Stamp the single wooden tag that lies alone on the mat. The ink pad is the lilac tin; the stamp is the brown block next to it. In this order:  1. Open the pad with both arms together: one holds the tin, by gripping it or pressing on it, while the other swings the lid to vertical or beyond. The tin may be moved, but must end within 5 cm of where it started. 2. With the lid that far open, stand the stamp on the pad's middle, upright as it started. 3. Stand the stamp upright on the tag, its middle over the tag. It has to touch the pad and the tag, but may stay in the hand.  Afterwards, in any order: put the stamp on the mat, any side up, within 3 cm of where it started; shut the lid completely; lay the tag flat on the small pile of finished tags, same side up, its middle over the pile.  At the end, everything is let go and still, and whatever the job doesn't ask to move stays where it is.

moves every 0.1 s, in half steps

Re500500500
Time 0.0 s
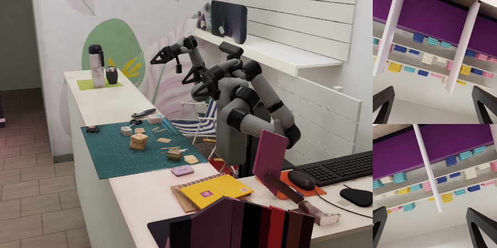C520 R459608755414539467521470407089e526652820 L501609638414540469544529415089e596652628

R496500501498500499500e498502499
R491500501495500496500e494502498
R485500501489500494500e492502499
R482496504488500493500e490504498
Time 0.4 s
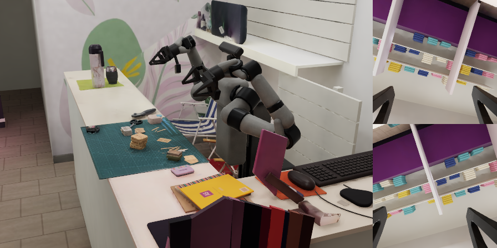C520 R457608754416541465522466408089e525652820 L501609638414540469544529415089e596652628

R478494503484500492500e486504497
R473492503480500491500e484504496
R471490502478500490500e482506496
R467490503477500487500e478506496
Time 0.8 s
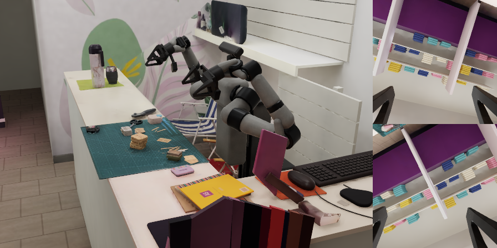C520 R452608754420543458519453414089e522653819 L501609638414540469544529415089e596652628

R466490500475498487500e474506495
R463490497473498486500e475506493
R462488495471498485500e473506492
R460490492472496483500e469506491
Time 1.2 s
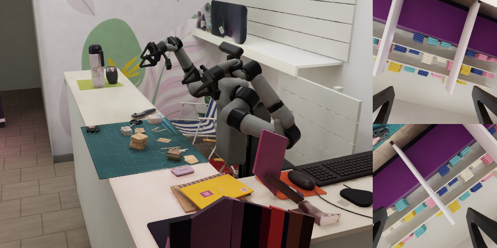C520 R445608752427544448515436425089e516654818 L501609638414540469544529415089e596652628

R460490488470496483500e465506490
R458490481471496481500e464504487
R461490473471494481500e462502486
R461492467471492479500e461500486
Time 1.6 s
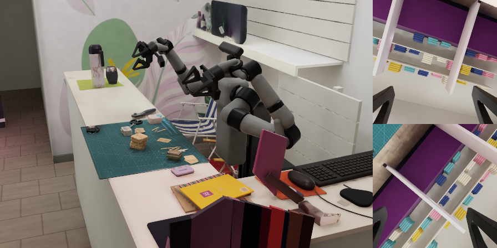C520 R437608747437544436506421440089e509655816 L501609638414540469544529415089e596652628

R462492463472492477500e459498483
R466494454473490475500e457496482
R469492444475488476500e456494480
R472496437477488475500e455492477
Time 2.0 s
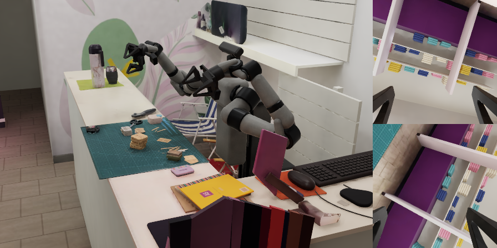C520 R430609736451542423494411455089e501654812 L501609638414540469544529415089e596652628

R478496430479488475500e456490475
R488498423482486474500e456488474
R494500417486486474500e457484472
R502502411491486473500e458480470
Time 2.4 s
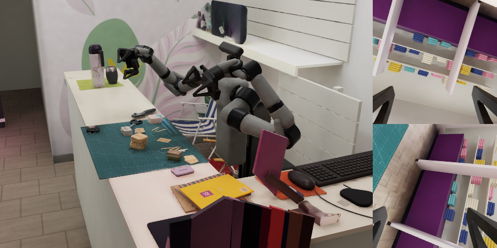C520 R428611720469542415479409463089e492651807 L501609638414540469544529415089e596652628

R511504406492484474500e458478468
R518508402494484475500e461476467
R527514401498486476500e463474467
R537516403504486478500e467472467
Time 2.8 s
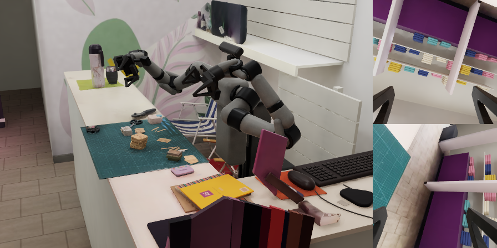C520 R432616700488545411465414462089e485647801 L501609638414540469544529415089e596652628

R546522404508484479500e468470465
R553526407509484480500e470468466
R557532414511488481500e474468467
R563538421514488484500e477468468
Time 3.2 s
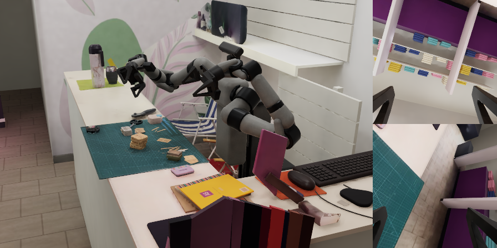C520 R444624681505552415457424451089e480641794 L501609638414540469544529415089e596652628

R566542428516488485500e480466467
R568544435517488487500e482466468
R565548445521490490500e486466469
R565552456522492493500e487468472
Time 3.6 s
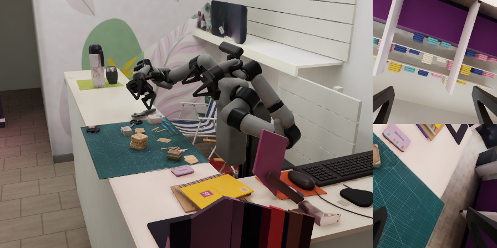C520 R458635669518562424454437437089e476635788 L501609638414540469544529415089e596652628

R562552463522494493500e490468475
R560554471521494495500e494470476
R557552478520494497500e493472478
R547552487520496499500e496474482
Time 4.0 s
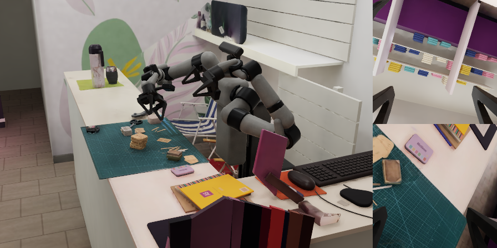C520 R469646664525571434455448427089e475630784 L501609638414540469544529415089e596652628

R541548492518496498500e498476482
R536544496517498500500e497478484
R530538498515498501500e498482487
R527532501512498502500e500484489
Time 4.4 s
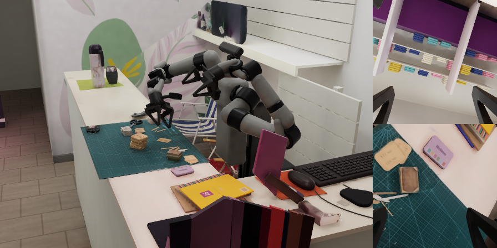C520 R478656663528578444456458420089e475626781 L501609638414540469544529415089e596652628

R519526501510498502500e499488491
R512518502508500501500e500490494
R506510500e499494496
R502506501e501496498
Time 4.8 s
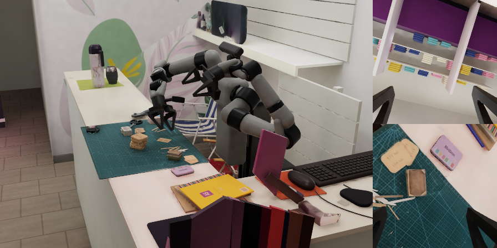C520 R481659664528581448456463418089e475624780 L501609638414540469544529415089e596652628

hold
hold
hold
hold
hold
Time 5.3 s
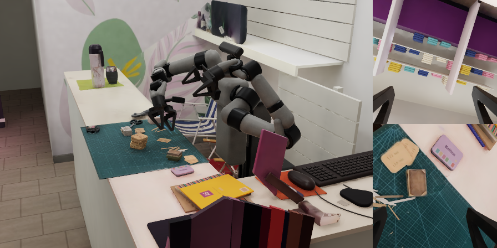C520 R481660664528581448456463418089e475624780 L501609638414540469544529415089e596652628

hold
hold
R500500500500500500460 L501508498505498498500
R500500500500500500460 L500516494510496495500
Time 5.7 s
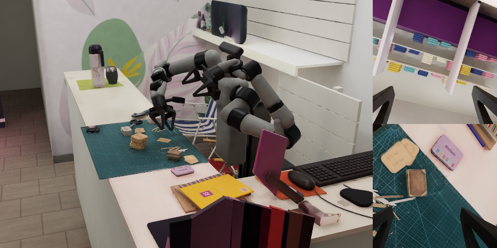C520 R481660664528581448456463418065e475624780 L501609638414541469545530416089e596652628

R500500500500500500460 L500532487522490491500
R500500500500500500460 L502546484531486486500
R500500500500500500461 L502556482533484484500
R500500500500500500477 L500556483533484484500
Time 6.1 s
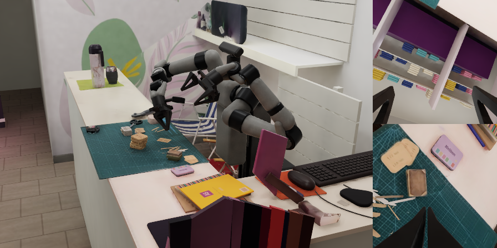C520 R481660664528581448456463418001e475624780 L501617635421554471555541427089e598653630

L502556484534484483500
Re502486501 L502556484534484483500
Re502484501 L502556484533484484500
L502556484533484484500
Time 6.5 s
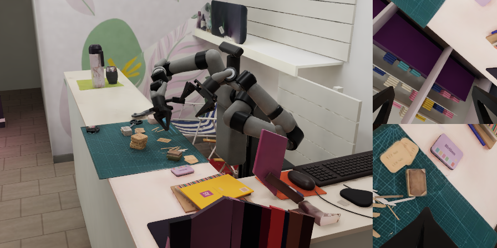C520 R481660664527581448456463418000e475622779 L501627631430568477567550445089e600655631

L504556484534484483500
L504554484534484483500
L504552484533484484500
L504552484533484484500
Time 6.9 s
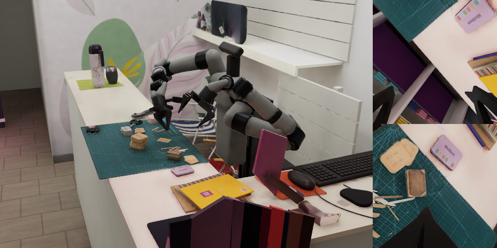C520 R481660663527581448456463418000e475622779 L502638628440579487577553465089e602655632

L504552484535484485500
L501550485535486485500
R501504496502498501500 L500550487533486484500
R505506493503500503500 L502550488534484483500
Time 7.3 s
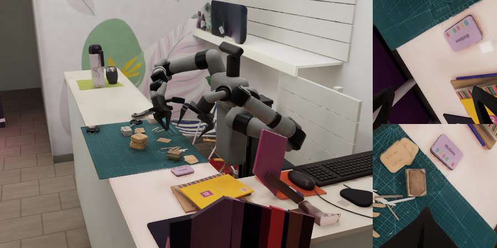C520 R481660663528581449456463418000e475622779 L502648625449586501585551486089e603656633

R510512484507500505500e496488477 L501550492534484483500
R513516475509500505500 L501550492533484484500
R515522465512500509500 L499552496533486484500
R519528460514500509500 L497550497533486484500e491510495
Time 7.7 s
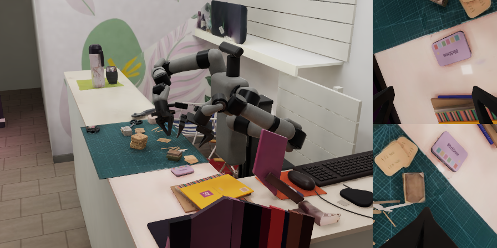C520 R483664659525585453457467416000e474620773 L502656624456589514590544504089e603656632

R526528456516500510500 L494548498533486484500e490510492
R525528456516500510500 L496542499533484486500
R526528456516500508500 L498542499533484486500
R526530458516500508500 L496548499533484484500
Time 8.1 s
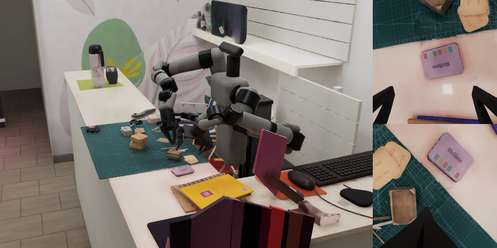C520 R488671650519591464458474413000e472619757 L501668624464587533593528525089e601657631

R525534460516498510500 L493548502533484484500
R523534466514498509500 L493542502530486488500
R515520478509500505500 L496528501520490492500e491510497
R510518484508500503500 L496522501515492493500e491512497
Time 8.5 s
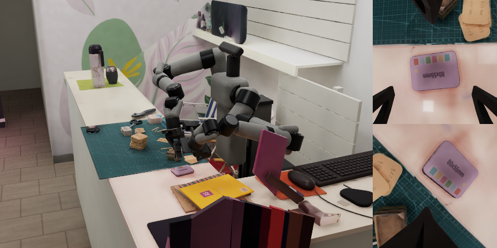C520 R492677644515594471460479411000e473619746 L500676624469583547592514536089e600657630

R507522488508500503500 L494516498515492495500
R503528492508502503500 L498518499515492493500
R508518490 L499518497513492494500
R503512492503500503500 L498512499510496497500
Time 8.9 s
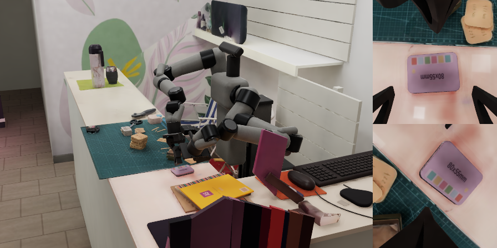C520 R492681642513596474461481410000e474620742 L500679624469580552591508541089e599658629

R501510496 L496512501510496497500
R503510497 L496514499510494495500
R501510496504502501500 L496514499510494495500
R499512497 L496514499510494495500
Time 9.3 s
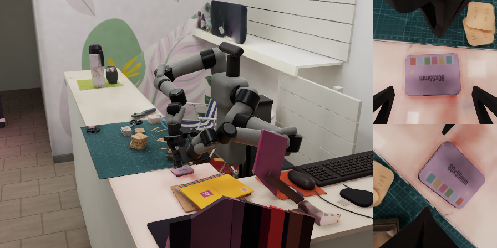C520 R493683641512596475461482410000e475620740 L499681624470577556590504544089e599658629

R501510496 L496512499510494495500e494510500
R501504498 L498508499505496498500e496510501
L499498497
L500496500
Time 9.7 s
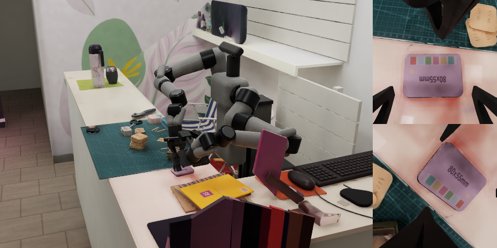C520 R493684641512596476461483410000e475621739 L499683624470575559589499546089e598659628

hold
hold
hold
hold
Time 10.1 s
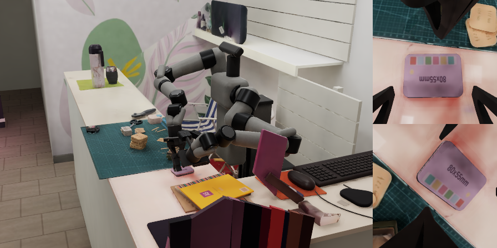C520 R493684641512596476460483410000e475621739 L499683624470575559589499546089e598659628

hold
R501508498500500500508 L499510502
R499516496 L499518502
R499522496 L500522500
R501522496 L500526500
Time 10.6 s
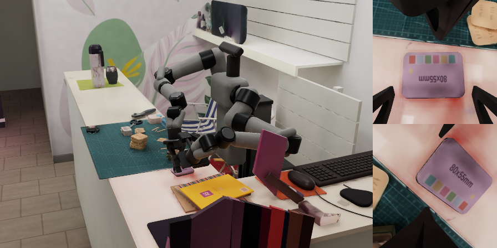C520 R492687640512597477460484410000e475622738 L499685624470576558589500546089e598659629

R502516494 L498524499
R502514494 L498518499
R502510494 L499514497
R504508495 L499512497
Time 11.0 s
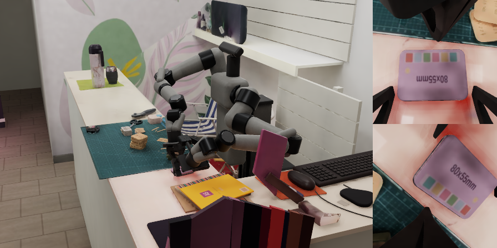C520 R492689640512597477459484410000e475624737 L499688625470575559589500546089e598659629

R504504495 L499510497500498500495e501510504
R503502497 L499504497500498500495e499510504
L499500497500498500495
L500500500500500500495
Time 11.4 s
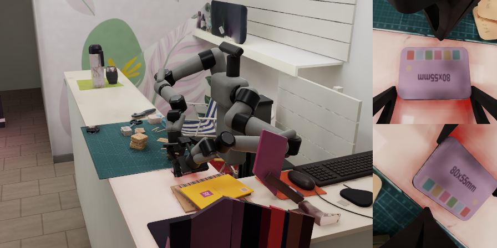C520 R492689640512597477459484410000e475624737 L498689624470576558589500546082e598660629

L502502501500500500495
L502502501500500500495
L502502501500500500495
L502502501500500500495
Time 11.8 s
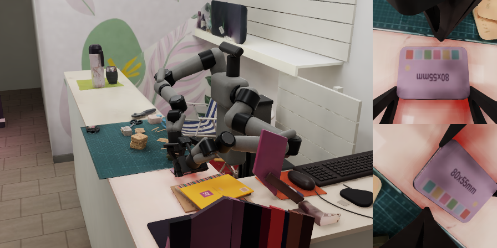C520 R493690639512596477460483410000e475624737 L499689624469575558588500547078e598661629

L502502501500500500495
L500500500500500500508
R504500495501504498500
R506502489501508498500
